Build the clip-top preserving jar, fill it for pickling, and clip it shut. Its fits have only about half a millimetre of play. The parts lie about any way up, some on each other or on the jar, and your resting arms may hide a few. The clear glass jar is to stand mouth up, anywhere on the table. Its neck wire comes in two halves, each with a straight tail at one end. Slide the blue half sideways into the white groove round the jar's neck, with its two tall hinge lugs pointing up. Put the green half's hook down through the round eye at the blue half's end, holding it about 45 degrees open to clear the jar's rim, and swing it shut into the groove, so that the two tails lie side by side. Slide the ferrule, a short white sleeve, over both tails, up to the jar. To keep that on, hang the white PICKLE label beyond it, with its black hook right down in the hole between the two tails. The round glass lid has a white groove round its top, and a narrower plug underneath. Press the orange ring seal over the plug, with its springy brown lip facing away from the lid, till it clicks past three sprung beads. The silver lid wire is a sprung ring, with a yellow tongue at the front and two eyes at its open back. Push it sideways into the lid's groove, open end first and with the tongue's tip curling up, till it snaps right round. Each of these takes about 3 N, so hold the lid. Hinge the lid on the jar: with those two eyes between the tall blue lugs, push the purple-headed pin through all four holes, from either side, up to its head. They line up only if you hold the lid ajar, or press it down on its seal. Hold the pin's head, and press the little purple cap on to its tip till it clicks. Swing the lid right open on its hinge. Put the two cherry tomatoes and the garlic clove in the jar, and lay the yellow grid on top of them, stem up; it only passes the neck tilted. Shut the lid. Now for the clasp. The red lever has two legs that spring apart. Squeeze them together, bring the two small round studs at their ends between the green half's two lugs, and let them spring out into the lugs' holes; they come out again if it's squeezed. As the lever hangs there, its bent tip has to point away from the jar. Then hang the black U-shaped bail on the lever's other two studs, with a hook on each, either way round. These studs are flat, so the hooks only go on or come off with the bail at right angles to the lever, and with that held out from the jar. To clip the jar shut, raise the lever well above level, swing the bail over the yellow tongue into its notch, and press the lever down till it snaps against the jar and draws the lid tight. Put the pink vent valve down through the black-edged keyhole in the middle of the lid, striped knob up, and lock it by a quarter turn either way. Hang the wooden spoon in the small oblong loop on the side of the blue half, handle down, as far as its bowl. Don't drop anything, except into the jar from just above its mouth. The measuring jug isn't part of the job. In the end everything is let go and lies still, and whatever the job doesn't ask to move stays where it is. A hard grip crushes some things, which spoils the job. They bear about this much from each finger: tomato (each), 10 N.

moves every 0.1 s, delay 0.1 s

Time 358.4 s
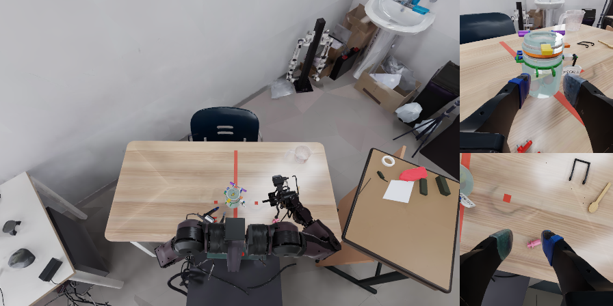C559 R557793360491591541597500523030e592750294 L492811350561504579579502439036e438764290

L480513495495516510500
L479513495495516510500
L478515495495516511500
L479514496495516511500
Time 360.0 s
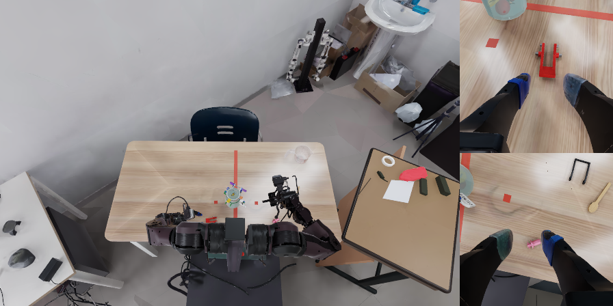C559 R557793360491591541597500523030e592750294 L469827343586547518520502402036e431756309

L495504498498506503500
L495503499498505502500e506505504
L498502500499503501500e505504501
hold
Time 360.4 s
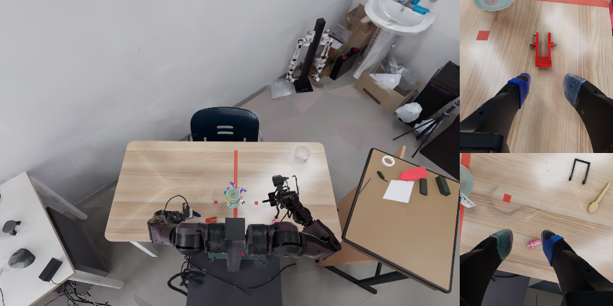C559 R557793360491591541597500523030e592750294 L467828343586550512513501401036e432756310

L502501498
L501501497
L500501497
L500501498
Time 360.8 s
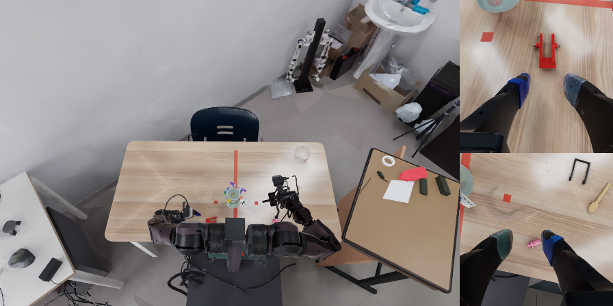C559 R557793360491591541597500523030e592750294 L467828343586550511513500401036e433757310

hold
hold
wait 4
L508504501
L514508502499500501500
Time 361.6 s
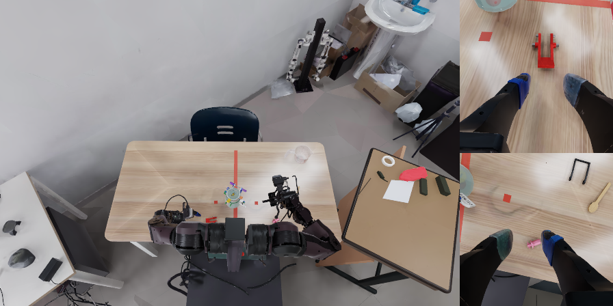C559 R557793360491591541597500523030e592750294 L468829342586550511513500401036e433757310

L512506502
L511505501
L510505502499500501500
L512505503
